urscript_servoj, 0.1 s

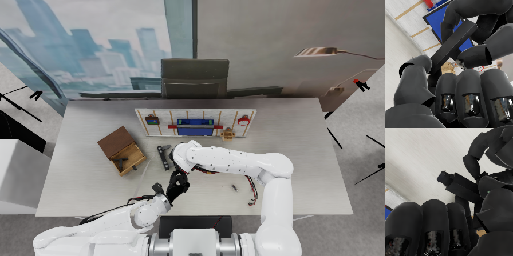R joints -25 -71 13 -107 -34 38 75, 341 66 230, -49 11 -86, -87 -9 48, 25, tips -18 -130 192, -9 -161 192, -19 -118 105, -9 -115 98, 5 -116 88. L joints -93 26 154 -134 160 -9 -18, 323 71 190, 87 16 -46, 23 -97 11, 6, tips -9 149 193, -7 157 186, -13 122 113, 1 121 103, 13 122 91. Camera 22 -5 1233, 45 1 -89, -2 -100 -2
servoj([-0.4353, -1.2459, 0.2249, -1.8750, -0.5859, 0.6686, 1.3014]) # right
rq_move(188) # right
set_thumb([-0.018, -0.130, 0.192]) # right
set_index([-0.009, -0.161, 0.192]) # right
set_middle([-0.019, -0.118, 0.105]) # right
set_ring([-0.009, -0.115, 0.098]) # right
set_little([0.005, -0.116, 0.088]) # right
servoj([-1.6256, 0.4476, 2.6899, -2.3467, 2.7991, -0.1540, -0.3099]) # left
rq_move(239) # left
set_thumb([-0.009, 0.149, 0.193]) # left
set_index([-0.007, 0.157, 0.186]) # left
set_middle([-0.013, 0.122, 0.113]) # left
set_ring([0.001, 0.121, 0.103]) # left
set_little([0.013, 0.122, 0.091]) # left

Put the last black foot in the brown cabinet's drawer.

servoj([-0.4245, -1.2457, 0.2336, -1.8688, -0.5759, 0.6599, 1.3079]) # right
rq_move(181) # right
set_thumb([-0.018, -0.131, 0.192]) # right
set_index([-0.008, -0.161, 0.191]) # right
rq_move(255) # left
set_little([0.013, 0.122, 0.090]) # left
